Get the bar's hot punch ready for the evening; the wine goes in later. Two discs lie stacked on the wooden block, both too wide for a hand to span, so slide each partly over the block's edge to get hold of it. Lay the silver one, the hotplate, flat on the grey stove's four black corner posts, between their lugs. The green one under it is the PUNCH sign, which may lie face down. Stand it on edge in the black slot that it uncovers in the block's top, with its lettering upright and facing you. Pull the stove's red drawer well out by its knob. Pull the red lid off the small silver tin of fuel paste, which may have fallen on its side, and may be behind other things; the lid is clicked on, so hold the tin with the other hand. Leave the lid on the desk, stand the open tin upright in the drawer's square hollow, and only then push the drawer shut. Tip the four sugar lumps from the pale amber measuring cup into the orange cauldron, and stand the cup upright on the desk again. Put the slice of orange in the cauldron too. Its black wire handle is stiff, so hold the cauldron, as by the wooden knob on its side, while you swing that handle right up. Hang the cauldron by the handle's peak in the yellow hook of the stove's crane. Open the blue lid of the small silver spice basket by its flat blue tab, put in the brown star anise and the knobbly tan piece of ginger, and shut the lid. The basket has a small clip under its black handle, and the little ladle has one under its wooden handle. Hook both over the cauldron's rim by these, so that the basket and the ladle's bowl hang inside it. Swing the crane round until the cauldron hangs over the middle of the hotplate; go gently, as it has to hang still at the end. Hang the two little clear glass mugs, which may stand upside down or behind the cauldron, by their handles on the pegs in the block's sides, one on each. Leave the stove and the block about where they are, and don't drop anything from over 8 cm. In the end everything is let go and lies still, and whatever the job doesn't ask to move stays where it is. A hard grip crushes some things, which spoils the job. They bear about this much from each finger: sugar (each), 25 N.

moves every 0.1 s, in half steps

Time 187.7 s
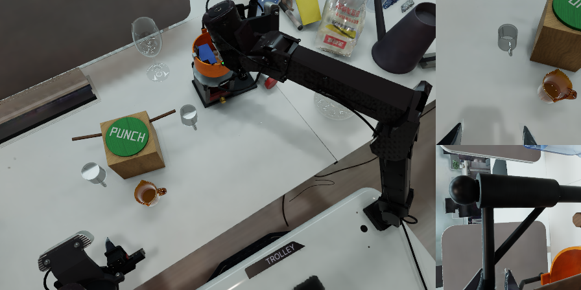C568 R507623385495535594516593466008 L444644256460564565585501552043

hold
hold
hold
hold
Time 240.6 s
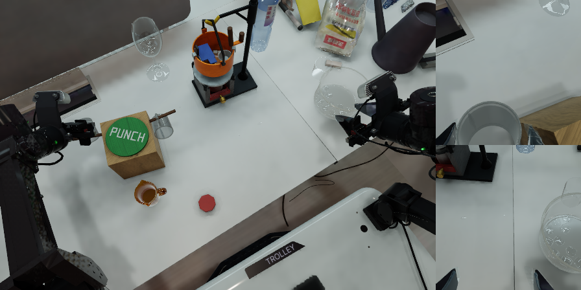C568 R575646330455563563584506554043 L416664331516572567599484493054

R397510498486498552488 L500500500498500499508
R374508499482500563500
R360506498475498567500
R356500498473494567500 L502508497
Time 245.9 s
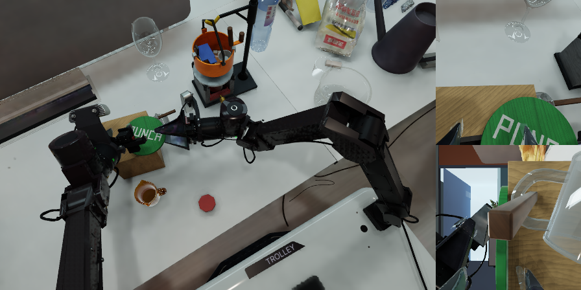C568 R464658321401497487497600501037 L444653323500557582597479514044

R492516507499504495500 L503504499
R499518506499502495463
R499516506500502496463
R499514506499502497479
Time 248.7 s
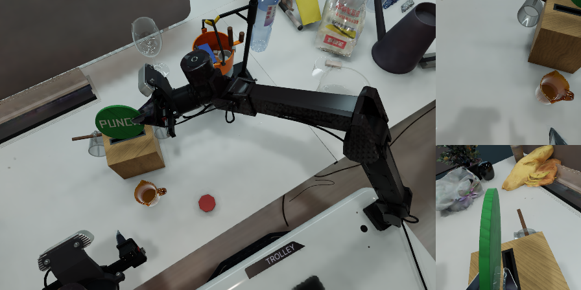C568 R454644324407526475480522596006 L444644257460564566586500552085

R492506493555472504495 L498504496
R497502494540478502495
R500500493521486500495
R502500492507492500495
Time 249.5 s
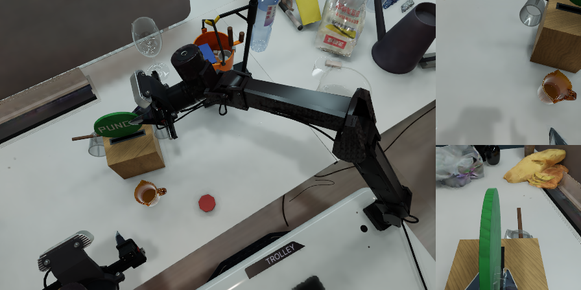C568 R453645324409531471469500595006 L444644257459564565585501552085

R503496495
R502496497
hold
hold
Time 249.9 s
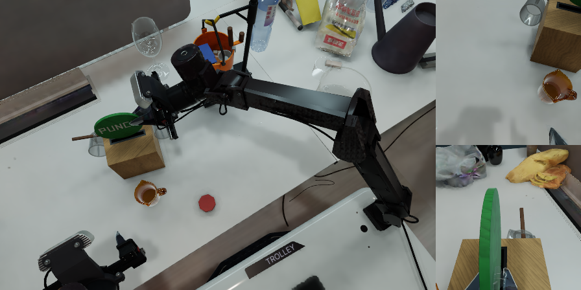C568 R453645324410531470468501595006 L444644256459564565585501552085

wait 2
R500502500502500497495
R502508501504500493495
R500520500503502495495
R499532502
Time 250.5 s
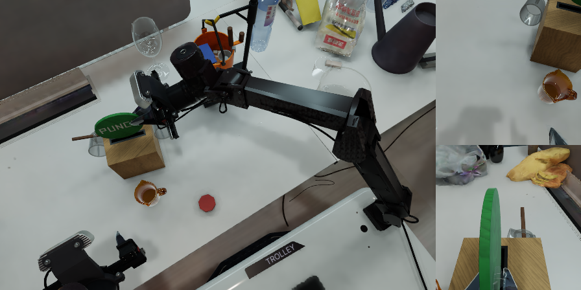C568 R453646324411533470468500595006 L444644256459564565585501552085

R498536503
R496530502
R496532502
R498538503
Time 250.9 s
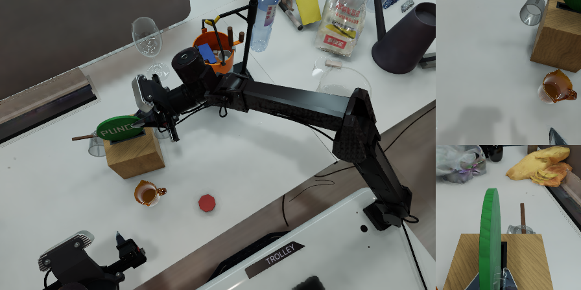C568 R453648324410532470468498595006 L444644256459564565585501552085

R499534502499502495495
R499526502
R500514500
R500510500
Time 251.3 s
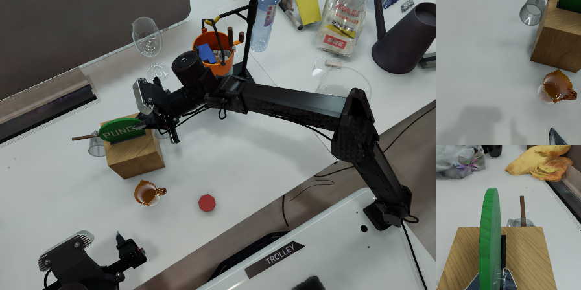C568 R453651324410533470468499595006 L444644256459564565585501552085

R500512500
R500512500
R500510500
R500508500
R500506500
hold
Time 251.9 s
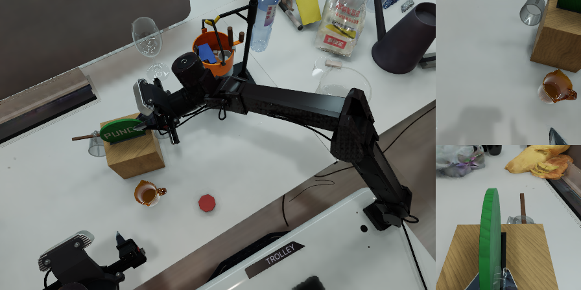C568 R453652324411534471469500595006 L444644256459564565585501552085

hold
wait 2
R500500500500500500517
R500500500500500500517
R500500500500500500512
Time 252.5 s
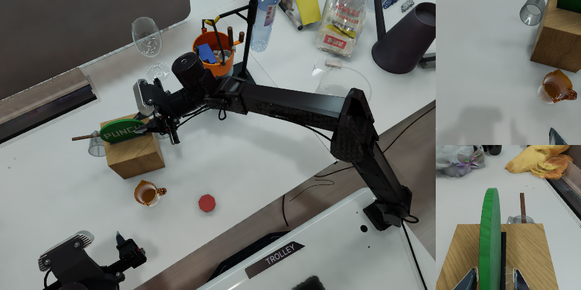C568 R453652324411534471469500595021 L444644256459564565585501552085

hold
hold
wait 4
R526490508
R551480516
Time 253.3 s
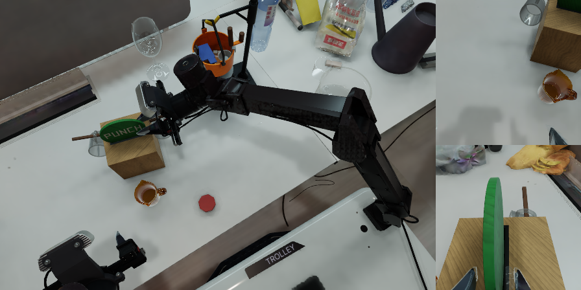C568 R456654324411535470469502595022 L444644256459564565585501552085

R590468504500518496540
R616464486499536490540
R628468482498548487540
R633476489496552486530
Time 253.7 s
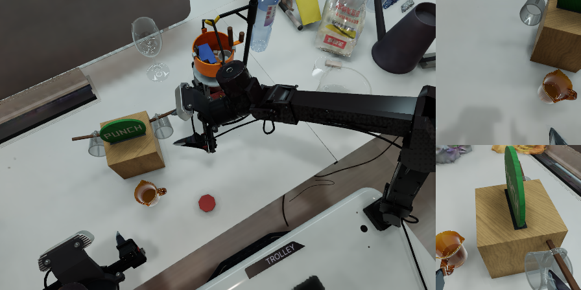C568 R480650321411543489490504599075 L444644256459564565585501552085

R641486503496556486517
R646488508495556488505
R646490511494556487500
R647494513494554487500
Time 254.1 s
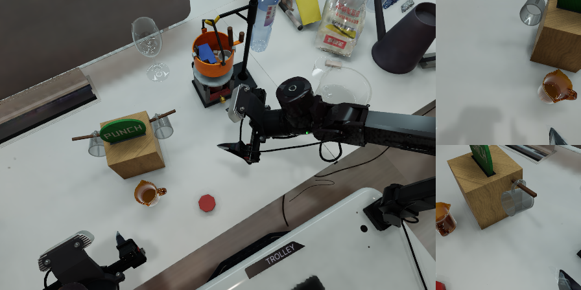C568 R509647320416551518524506597085 L444644256459564565585501552085

R651498515494554487500
R653500519495554485500
R655502523495554485500
R657504524495554485500
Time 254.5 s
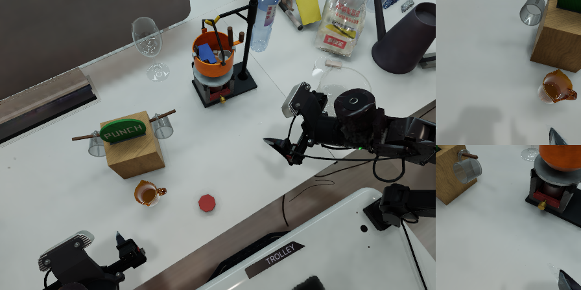C568 R538645322429557542554505584085 L444644256459564565585501552085

R658506527495552485500
R658506527495552485500
R645508528494546487500
R634508529495542488500
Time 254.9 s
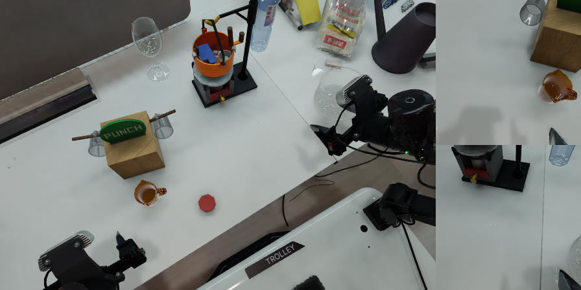C568 R567644328450562561579503562085 L444644256459564565585501552085

R598508522496528491500
R569506517498518492500
R532504509499506495500
R511500502
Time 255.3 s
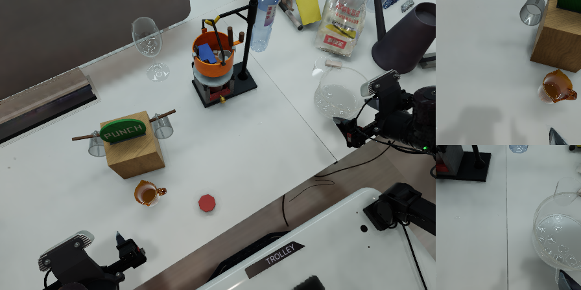C568 R579645331460564566586500552085 L444644256459564565585501552085

R500498500
hold
hold
hold
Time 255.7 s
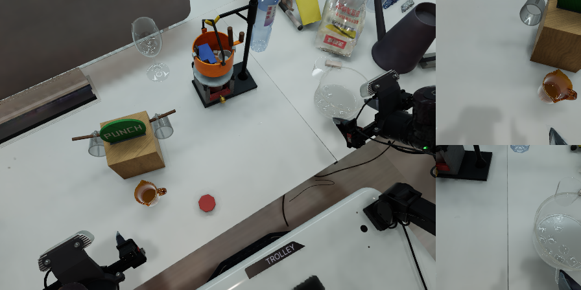C568 R578645331460564565585500552085 L444644256459564565585501552085

hold
hold
hold
hold
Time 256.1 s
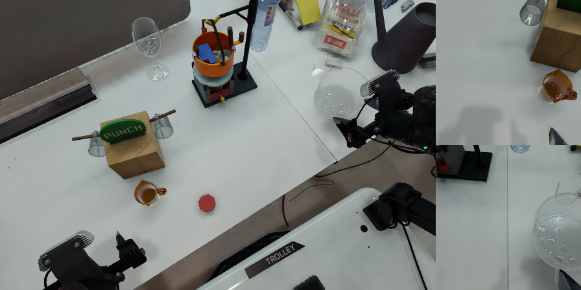C568 R578645331460564565585500552085 L444644256459564565585501552085

hold
hold
hold
hold
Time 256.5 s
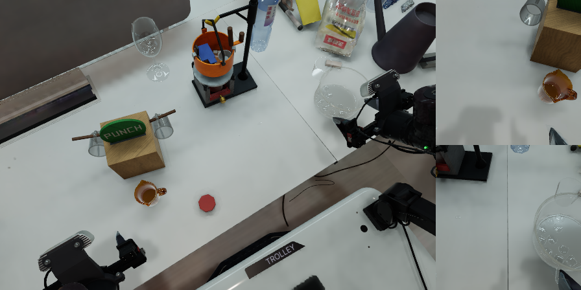C568 R578645331460564565585500552085 L444644256459564565585501552085

hold
hold
hold
hold
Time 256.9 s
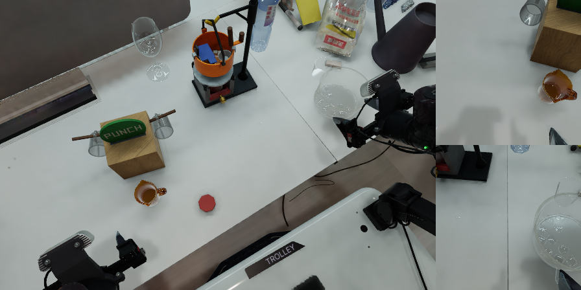C568 R578645331460564565585500552085 L444644256459564565585501552085

done
